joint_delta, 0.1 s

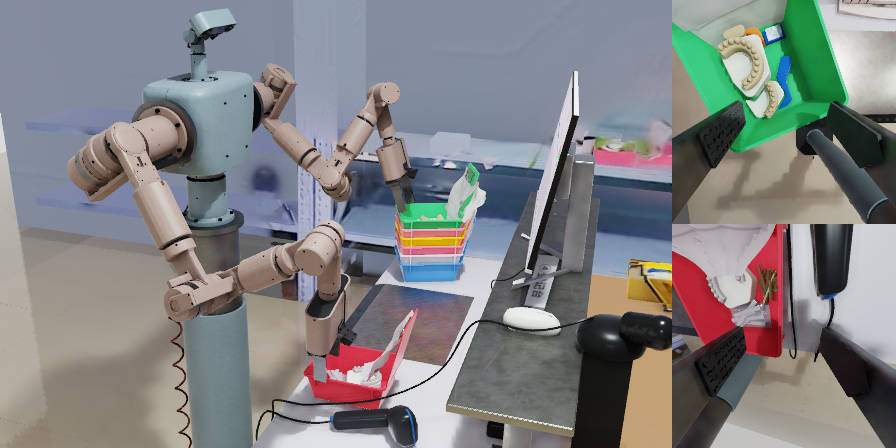R joints -54 78 97 -84 21 127 -3, 459 -344 117, -10 21 -97, 0 -98 -21, 72. L joints 31 108 59 105 -140 129 43, 428 401 231, 31 -4 -95, -2 -100 4, 82. Camera 941 -1619 924, -32 88 -34, 94 34 0

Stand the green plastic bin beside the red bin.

R505473526435525578506510 L500500500500500500500499
